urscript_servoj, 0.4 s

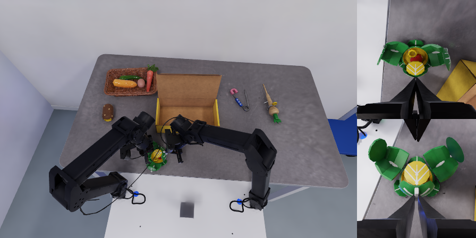R joints 56 108 76 -31 -25 -44, 185 104 63, -16 55 -82, 96 27 -1, 6. L joints -32 64 53 -67 9 -137, 166 172 121, 7 -24 -97, 96 28 0, 0. Camera -160 45 957, 50 2 -86, 7 -100 2
servoj([0.9764, 1.8936, 1.3207, -0.5458, -0.4350, -0.7646]) # right
rq_move(239) # right
servoj([-0.5576, 1.1253, 0.9199, -1.1609, 0.1598, -2.3991]) # left
rq_move(255) # left

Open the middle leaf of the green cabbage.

servoj([0.9288, 1.8538, 1.1907, -0.3757, -0.5458, -0.7636]) # right
rq_move(255) # right
servoj([-0.5551, 1.1253, 0.9239, -1.1643, 0.1618, -2.3937]) # left
